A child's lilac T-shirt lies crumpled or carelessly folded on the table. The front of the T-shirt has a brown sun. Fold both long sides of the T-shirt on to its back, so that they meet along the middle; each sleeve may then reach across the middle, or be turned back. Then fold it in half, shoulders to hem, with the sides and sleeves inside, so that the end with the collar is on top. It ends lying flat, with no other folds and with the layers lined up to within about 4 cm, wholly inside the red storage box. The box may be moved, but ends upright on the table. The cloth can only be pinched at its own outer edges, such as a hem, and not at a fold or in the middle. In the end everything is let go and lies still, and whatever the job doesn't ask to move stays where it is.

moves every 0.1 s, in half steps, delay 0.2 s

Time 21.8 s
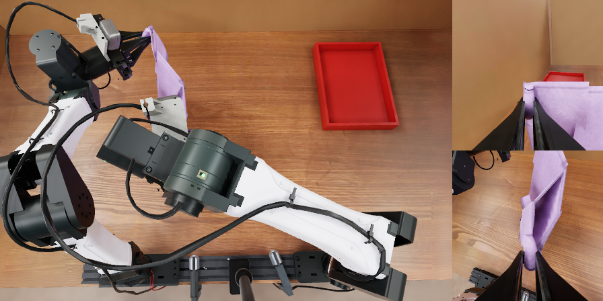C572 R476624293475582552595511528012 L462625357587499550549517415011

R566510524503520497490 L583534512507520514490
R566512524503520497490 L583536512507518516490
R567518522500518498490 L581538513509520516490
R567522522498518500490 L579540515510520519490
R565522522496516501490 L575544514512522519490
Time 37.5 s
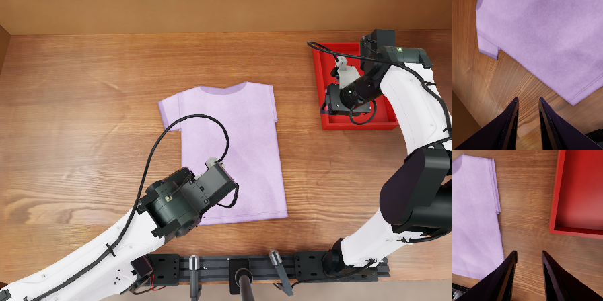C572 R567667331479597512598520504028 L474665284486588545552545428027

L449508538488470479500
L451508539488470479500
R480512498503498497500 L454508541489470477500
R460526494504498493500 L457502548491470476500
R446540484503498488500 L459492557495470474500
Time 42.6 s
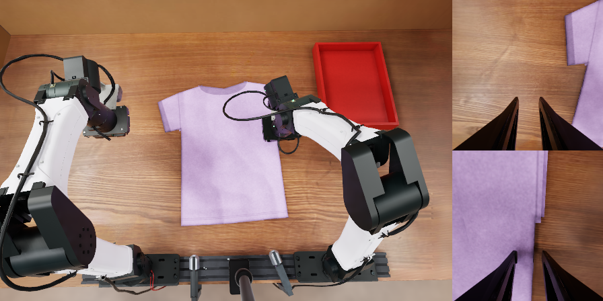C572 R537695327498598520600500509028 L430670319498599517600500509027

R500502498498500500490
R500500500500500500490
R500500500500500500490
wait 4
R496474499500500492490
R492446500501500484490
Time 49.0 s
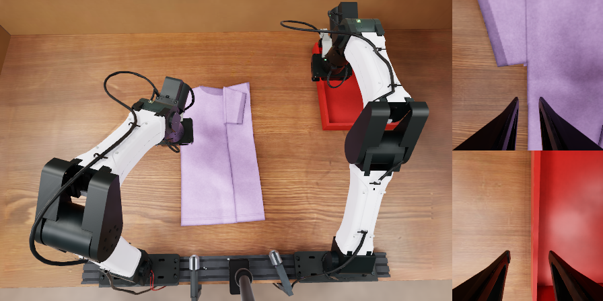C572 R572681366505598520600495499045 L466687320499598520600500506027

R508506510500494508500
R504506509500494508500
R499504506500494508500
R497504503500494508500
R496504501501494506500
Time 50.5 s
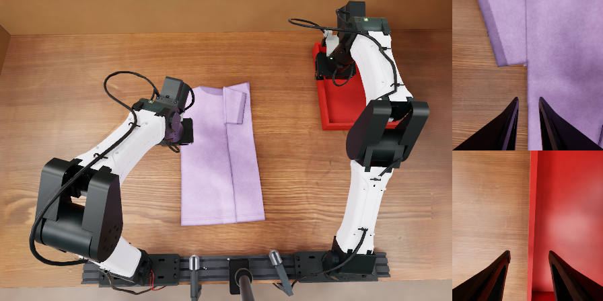C572 R574682367500598519600500502045 L466687320499598520600500506027

hold
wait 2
R502518502504502499500 L502516502
R503532503508502500500 L505530505
R504542493506502499500 L503540503498498502500
R503520486 L503540497
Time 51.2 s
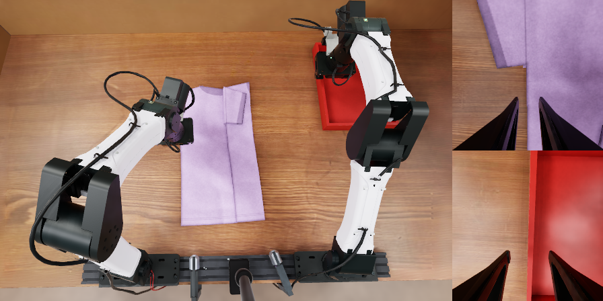C572 R574686370500597522600499502045 L466688322499597522600499506027

R503494495508502500500 L501530496
R504480501510502500500 L498520498
R502480498508502500500 L498516500
R502478498508500500500 L497516497
R500478500508500500500 L497516497
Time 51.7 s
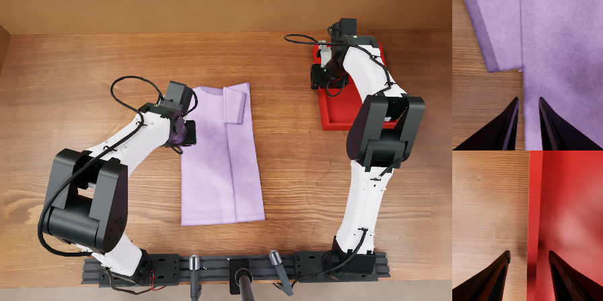C572 R575695368500598521600500502045 L467693322499598521600500507027

R500480500506500501500 L497516497
R500480498 L497514497
R500480498 L497512497
R500480498 L497510497
R500480498 L497510497
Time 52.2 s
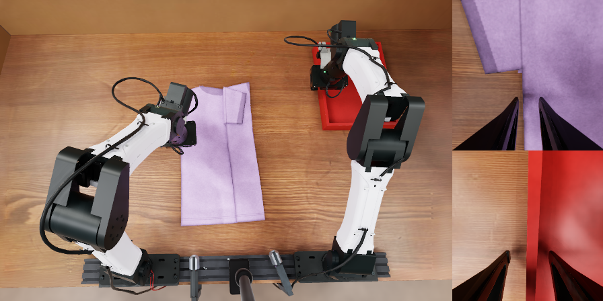C572 R575696368500598522600500502045 L467694322499598521600500507027

R500480498 L497510497
R500480498 L497508497
R500480500 L497506497
R500482502
R500486502
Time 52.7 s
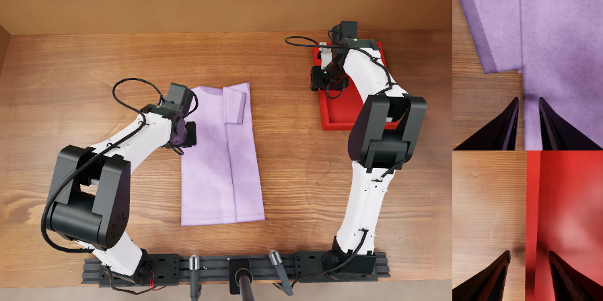C572 R575695367500597523600500502045 L467695322499598520600500507027

R500494502
hold
hold
hold
R500502500500500500460 L500500500500500500473
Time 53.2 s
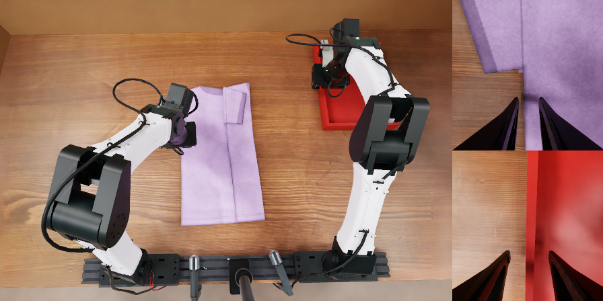C572 R575693368499597524600500502045 L467695321498598520600500507027

R500502500500500500460 L500500500500500500473
R500502500500500500479 L500500500500500500489
R500502500500500498493 L500500500500500500489
R500502500500500498493 L500500500500500500489
R500502498500500498493
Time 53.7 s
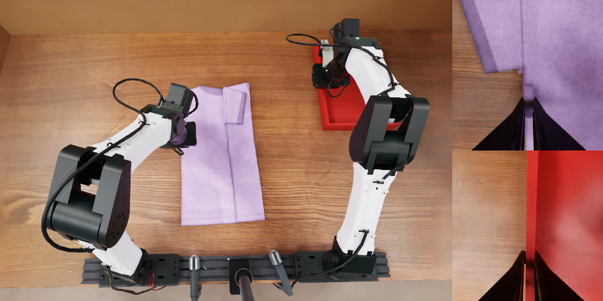C572 R575693368499597524600500502008 L467695321498598520600500507011

hold
hold
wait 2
R495496497 L504474501500500508490
R491490494 L508448500499500516490
R490484492 L518418510501500523490
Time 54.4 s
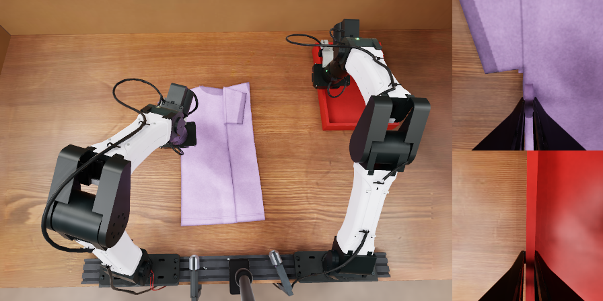C572 R575693368499597525600500502008 L466695321497598519600501507011

R488478489 L530394533511500523490
R481476486498502500493 L539392537515498524490
R475472484 L546400534513498525490
R468472485 L554418532513496527490
R465472484502504500493 L557434531510496529490
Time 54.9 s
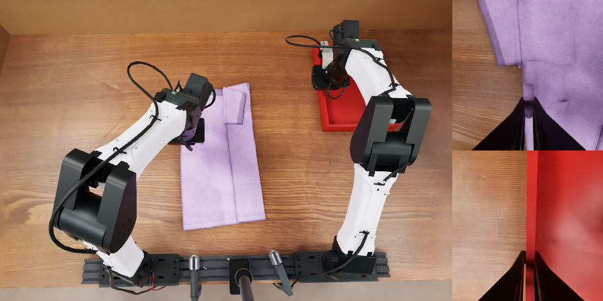C572 R574693366499597524600500502008 L471682319482597514598518504011

R463474482 L562448528511496527490
R463476482 L567454529513494523490
R465476484 L572468528514494513490
R465474484 L576480527515494505490
R462474486502504498493 L571496523513494499490
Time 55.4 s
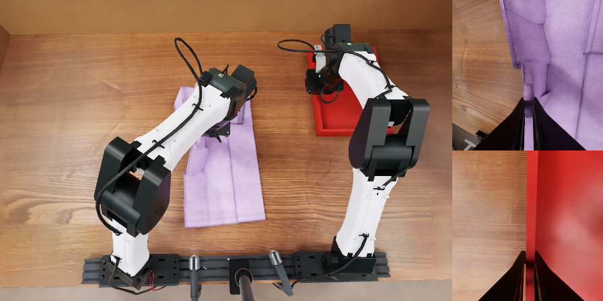C572 R568693362499597523600500501008 L485673321463592514593538502011

R462474486 L570510519511496494490
R464474488504506499493 L562524515508496502490
R466476487504504499493 L558534515507496508490
R468474487504504499493 L540522513505498507517
R468474487504504499493 L520502510507498504517
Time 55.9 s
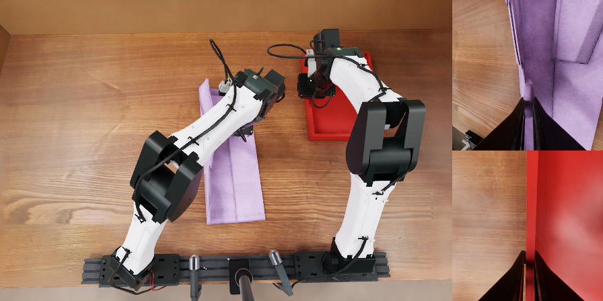C572 R562693358500597523600500500008 L498679323460590516592540505011

R466474487504504499493 L511458515514494491513
R466474487504504499493 L509430516523490480500
R453474480504506499493 L503434523521482468500
R441474471504506499493 L495440523517474459500
R430474465504506499493 L483462523508468455500
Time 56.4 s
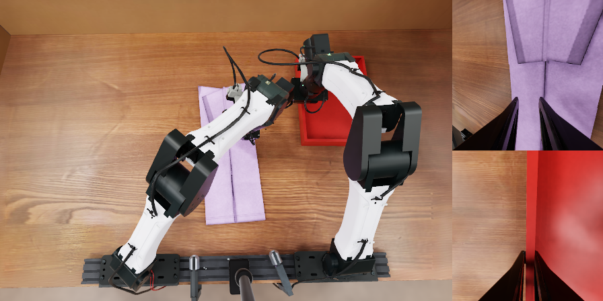C572 R557693355500598522600500499008 L500681324460590517591540507027

R426474462504506499493 L477484522499466455500
R430476465506508499493 L481494521497466454500
R434474465506510499493 L487490524497466454500
R435478468506512499493 L490484528498464453500
R437482470507512497493 L491480535500462453500
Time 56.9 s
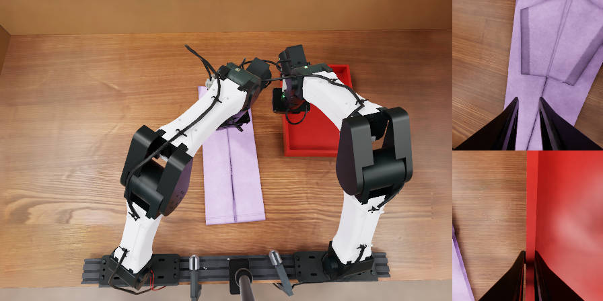C572 R542693345500598521600500499008 L495682330480597513594515531027

R452492477507510497493 L492478539499462455500
R466502487507510497493 L493478541499460457500
R484502497507510497530 L496480548499460457500
R493502503504510499530 L498482559501458457500
R495470497502508498520 L500486566501458457500
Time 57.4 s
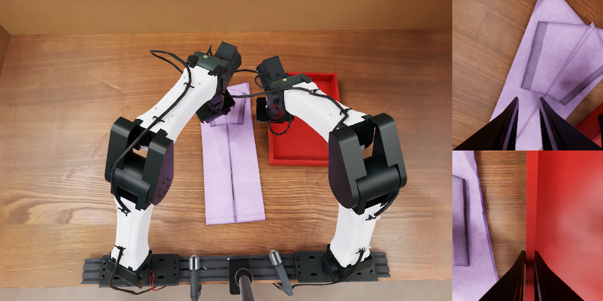C572 R533693340501597524600500497017 L489683337500600508584496555027

R498440491500506498500 L498492565498460461500
R497438497 L506490548498472469500
R480430526508516510493 L506488550500470469500
R473434539504528517493 L504486558501466465500
R468450544501538523500 L496486569502460462500
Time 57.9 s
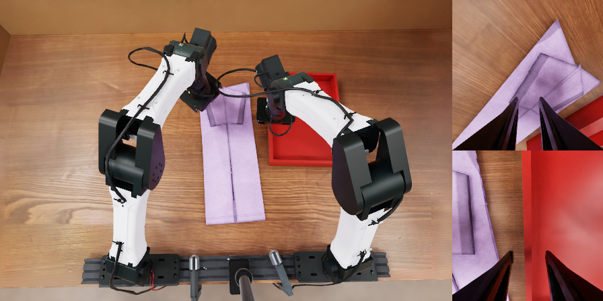C572 R533688337502598521600499494036 L486685346515599508567484572027

R463470549498544528500 L489490571500456461500
R466498546492546529500 L489490569498456461500
R467518540485548530500 L496486569498458461500
R471522539485548530500 L496486569499458459500
R472518543487550530500 L496484569499458459500
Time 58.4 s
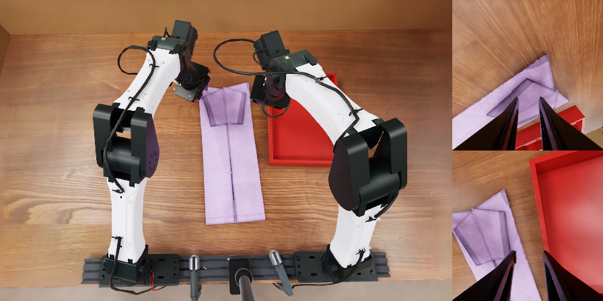C572 R526677347493597525595515472031 L482687358531594513539475589027

R470516543487550530500 L500482549498470469500
R470518543485548530500 L506478530501482478500
R471520541485548530500 L512474519503494484500
R472520543485548530500 L513472517506498489500
R473524541485550530500 L509474514506500491500
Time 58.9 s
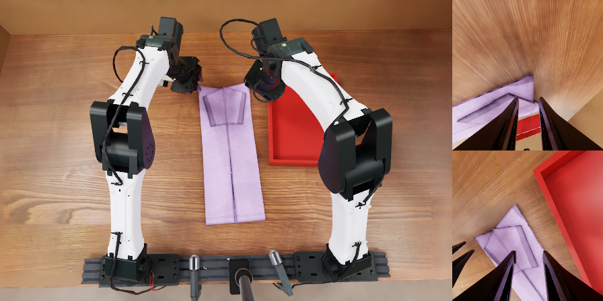C572 R521677355482595525579529446031 L480689365540590518518473595027

R472528543485550532500 L507476514506500493500
R473536539485546530500 L505478513506500493500
R476538538486542526500 L502486509
R481538531487536522500 L499494504
R484534527490532518500
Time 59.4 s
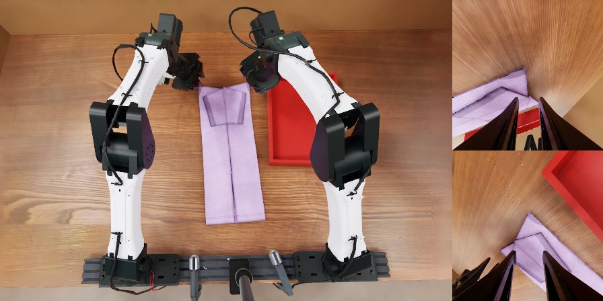C572 R516679363474593527556538426031 L482686367543588520517471594027

R489532524490526516500
R491532521491522514500
R491532521491520512500
R491534521492518510500
R491534521492518510500
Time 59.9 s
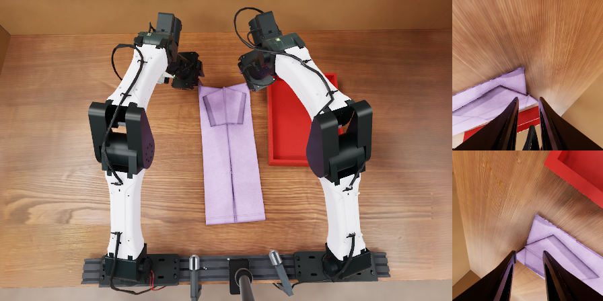C572 R514681366469591529543540419031 L482686367544587520516470594027

R495530515492514509500
R497526512492510507500
R498524510495508505500
R500524510495506503500
R501526506494504501500
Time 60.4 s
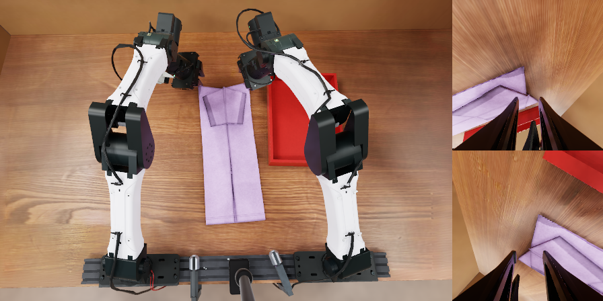C572 R512683368468590530535541416031 L482686367544587520516470594027

R501526504494504501500
R502524500494502501500
R502514500
hold
hold
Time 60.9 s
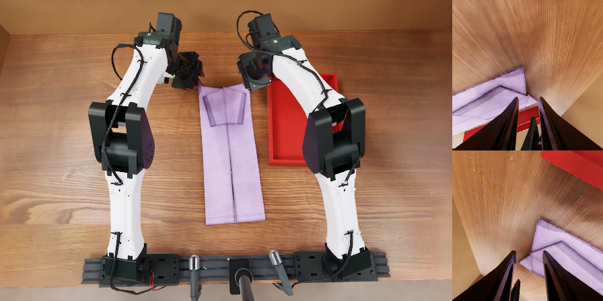C572 R512686369467590529533539414031 L482686367544587520516470594027

hold
hold
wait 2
R502514502500506500504 L500514502500498502507
R503524503500510500500 L500524502500496500507
R505534503498512500500 L498534498
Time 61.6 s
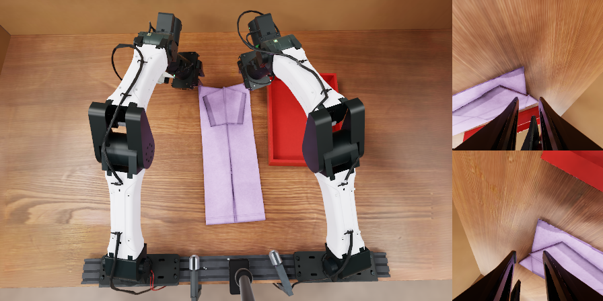C572 R512685369467590529532540414032 L482685368544587521516469594030

R508544493495512497500 L497546487491494502500
R508542493495512497500 L496550481489494504500
R510538492495510495500 L496546481489496504500
R508536491495506495500 L496546479487496503500
R506536493497504495500 L500546480489498502500
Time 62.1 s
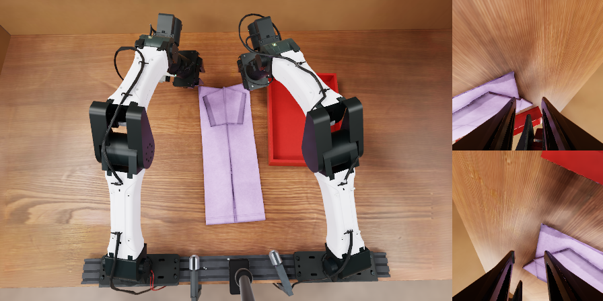C572 R512688371467589532527541413034 L482687370544586526514465593033

R504540493497502495500 L500550480489498502500
R506536491495502495500 L501546478487500503500
R506530489495502495500 L501540478487500503500
R506522491497502495500 L501532478489500504500
R504518491497502495500 L500524480491500502500
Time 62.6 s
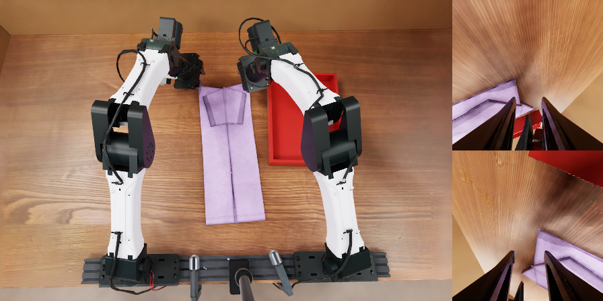C572 R512692371467589532525541412034 L482691370544586525513466593033

R504518491497502495500 L500520480491500502500
R506518491 L500520480491500502500
R506514493 L500518482493500503500
R505510497 L501514486493500503500
R505508495 L502506492
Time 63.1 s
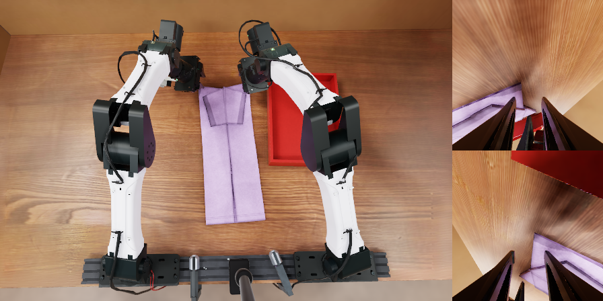C572 R513693371468589531525540412034 L481693369543587523513469594033

R505508495
R505508495
R505508495
R503506495
R503506495
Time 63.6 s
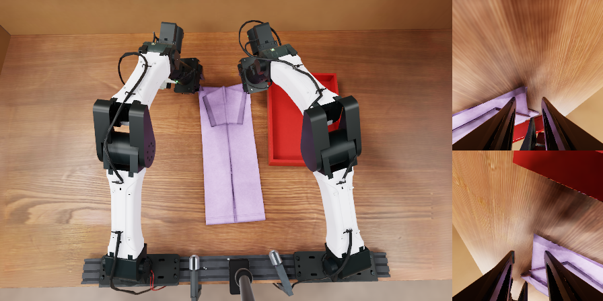C572 R513693371469589532525540412034 L481694368543588522513470594033

R501506494
R501506494
R501504496
R500504498
hold
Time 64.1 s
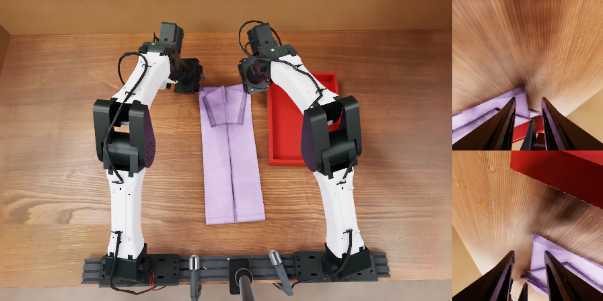C572 R513693371469590532525540412034 L481694368543588522513470595033

hold
R498502500500500500466 L502500500502500500466
R498502500500500500466 L502500500502500500466
R497496503502500500489 L500500498500500500489
R497496505502500500489 L500500498500500498489
R497496505502500500489 L500500498500500498489
R497496505
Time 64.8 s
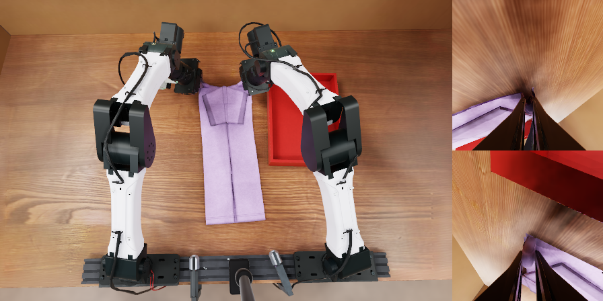C572 R514694370470590530525538411012 L481694368542588522513470595011

R499496506
R499496506
R497496505 L500496500
R497496505
R497496503 L498496500
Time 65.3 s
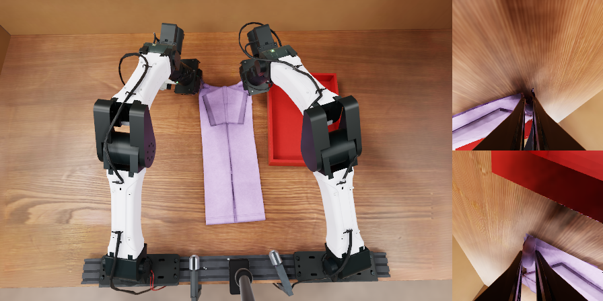C572 R514694370470590531525538411012 L481694368543588522513470595011

R500496502 L498496500
R500496502 L498496500
R500496502 L498496500
L498496502
L498496502
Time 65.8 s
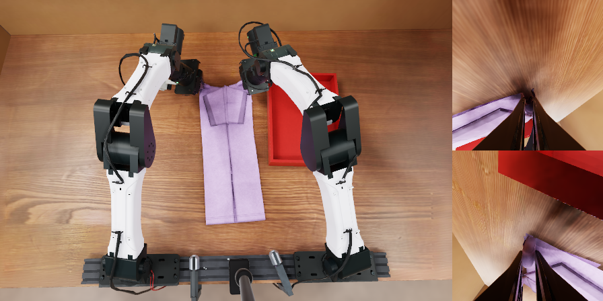C572 R514694371470590531525539411012 L481694368543587522513470595011

L498496502
L498496502
L497496503
L497496503
R501466484508500500490 L501464488509498504490
R505434468515502497490 L504432472519498508490
R511394447520504494490 L507392457526498512490
R508352444528506494490 L518358455534498511490
R498362469527504498490 L516390475527498508490
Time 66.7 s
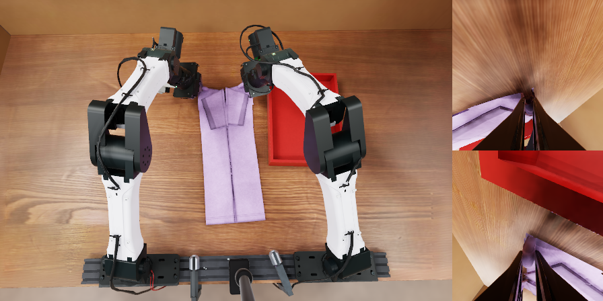C572 R515694367472591532525539411012 L481691364540588525513467594011

R499356467531504498490 L510396472527496508490
R508366455529506496490 L506406460527496510490
R512360435530508494490 L508390442527496510490
R510338435535508497490 L514362444533496509490
R512332433537508500490 L514356444533496507490
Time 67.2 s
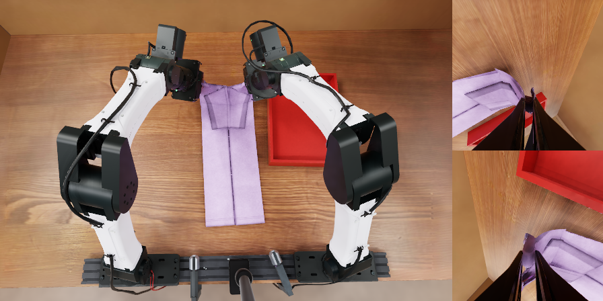C572 R517671356478587545525550417012 L483668353534584542515451586011

R515342428535508499490 L513368439531496507490
R519354420533508499490 L510382435525496505490
R520364414531508500490 L509390428520496504490
R523366413531508500490 L511390429520496504490
R525366413530508502490 L511388429520498502490
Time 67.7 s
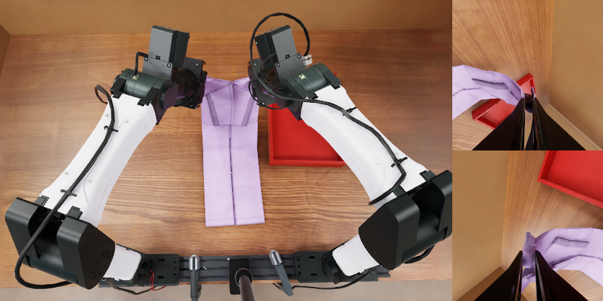C572 R518645344480577561524564427012 L487642340532575558517436574011

R525368411530508502490 L511386429520498502490
R525370411530508502490 L511380431522496501490
R527372412530508502490 L514366435525496499490
R528366416532508505490 L513354437529496498490
R528354418535510508490 L511350437529494498490
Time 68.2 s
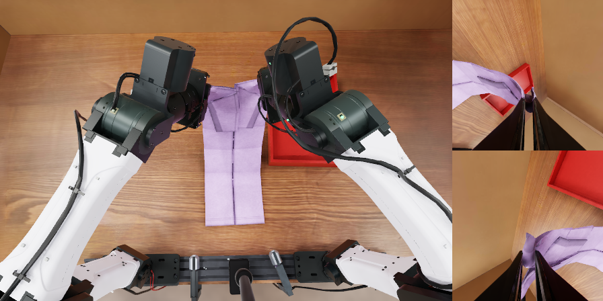C572 R521622326482567572524574437012 L490623323530571564521430568011

R528346416537510508490 L508354434529494498490
R536350418537512510490 L509360439529494496490
R543358421535512509490 L511366439528494496490
R555378432531514509490 L519384449526494495490
R562396440527512510490 L527402461526492495490
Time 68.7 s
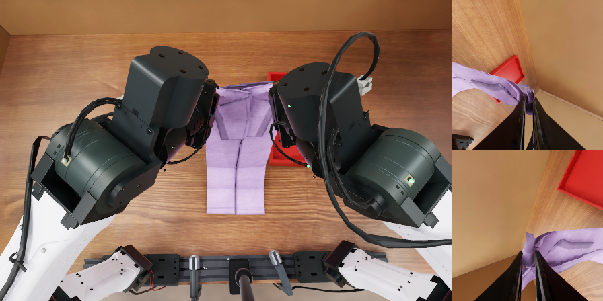C572 R523600310483555582525583449012 L495599307531561573523421557011

R574414448523512509490 L540428474523494497490
R580424452521510509490 L549444480520494500490
R587436455519510508490 L559454484520496500490
R593446457515508507490 L564458487523496499490
R598456462513506507490 L569464492523498497490
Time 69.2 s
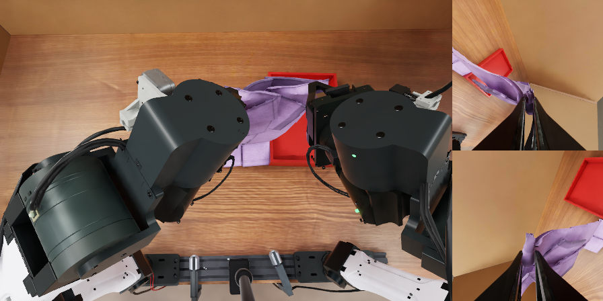C572 R534584299487545588521588458012 L505583296535549580524413543011

R598462464511504504490 L573468493523498497490
R590470462510500502490 L575472494521500498490
R582476462508494502490 L575476494520500500490
R546482469506490499490 L549478498516500501490
R528484467506482499490 L544476497516500501490
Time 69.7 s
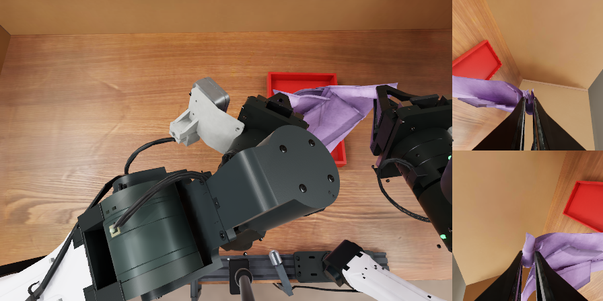C572 R556579295497541591514591460012 L522580293538538584522408531011

R525486469506482499490 L542472497516500501490
R529484469506486499490 L550476494516502501490
R503482468508478500490 L537482498512502503490
R492480472511476498490 L529482498512502503490
R492478472511478498490 L527478498512500503490
